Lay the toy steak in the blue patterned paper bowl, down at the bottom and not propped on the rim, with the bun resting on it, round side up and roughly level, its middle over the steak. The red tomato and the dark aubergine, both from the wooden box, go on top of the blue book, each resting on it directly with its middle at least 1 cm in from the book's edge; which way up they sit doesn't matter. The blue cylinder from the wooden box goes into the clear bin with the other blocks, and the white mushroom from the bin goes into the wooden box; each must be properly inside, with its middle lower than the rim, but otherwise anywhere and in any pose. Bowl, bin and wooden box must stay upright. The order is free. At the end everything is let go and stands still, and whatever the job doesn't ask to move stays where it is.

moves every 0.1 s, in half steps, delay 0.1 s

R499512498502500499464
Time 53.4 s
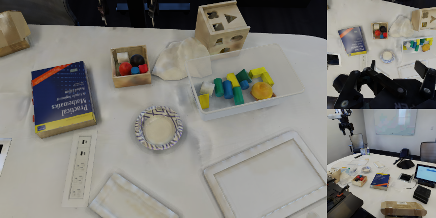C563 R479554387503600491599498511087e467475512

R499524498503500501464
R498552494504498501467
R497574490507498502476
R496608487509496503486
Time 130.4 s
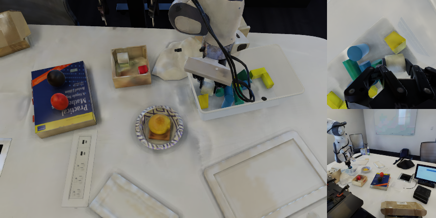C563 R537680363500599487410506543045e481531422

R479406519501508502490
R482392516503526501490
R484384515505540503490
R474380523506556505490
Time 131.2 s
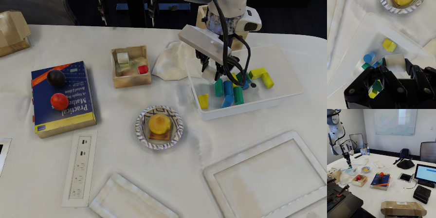C563 R535656361498599485428509569045e479512430

R391426586509572503490
R381440594509572503490
R373450596508574504490
R370462593508574504490
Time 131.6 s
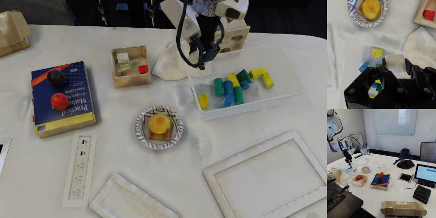C563 R521645369493599489461507592045e475500440

R368472587505574503490
R369486578504572501490
R373498571502572499490
R377512561502572499490
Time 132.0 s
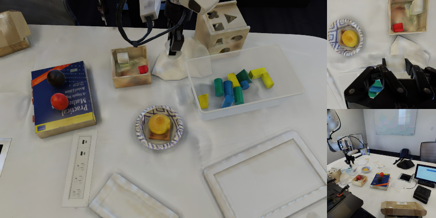C563 R503643378488599494496505600045e471493447

R381524554501574497490
R388534543503572497490
R396540537503570497490
R412544525503562497490
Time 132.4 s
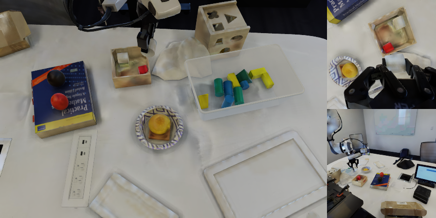C563 R485648383486599499531505595045e468492448

R426552519503558495490
R443554513503550495490
R454556506503546495490
R466552498503538497490
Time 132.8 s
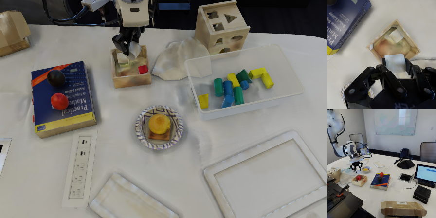C563 R473654385487599503556505583045e465494444

R472550492501532497490
R482542489501522497490
R486538490501514497490
R494526494503508497490
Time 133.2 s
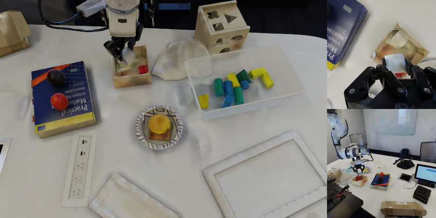C563 R468660384488599504567505574045e464499440

R499516498503506497490
R501508502
R501504504
R501504504
